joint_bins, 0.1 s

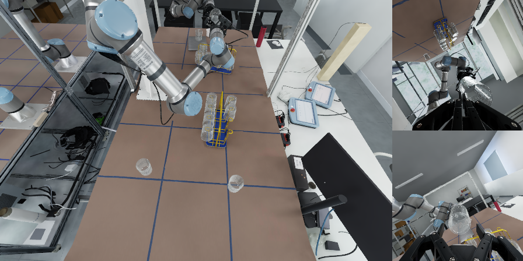R joints 47 -39 83 10 120 66, 479 64 526, 1 100 0, 87 -1 -50, 88. L joints -57 -108 -128 -5 -238 -17, 448 169 506, 4 -100 3, 86 4 50, 6. Camera 403 -1122 1004, -2 57 -82, 100 5 1

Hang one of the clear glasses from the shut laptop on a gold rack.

128 128 128 128 128 128 254 128 127 128 129 128 128 0
